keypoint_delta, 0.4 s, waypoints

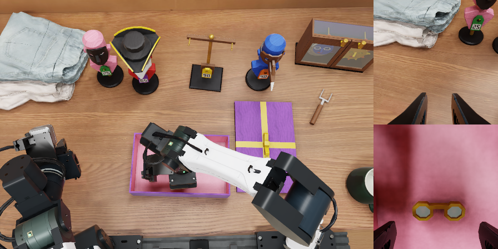R -14 854 165, -2 100 0, -10 0 100, 68. L -293 695 193, -17 57 80, 98 -1 21, 22. Camera 899, 0 94 33, 100 0 0

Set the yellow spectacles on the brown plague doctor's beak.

R501525502500501494501501504 L500500500504500501496500499
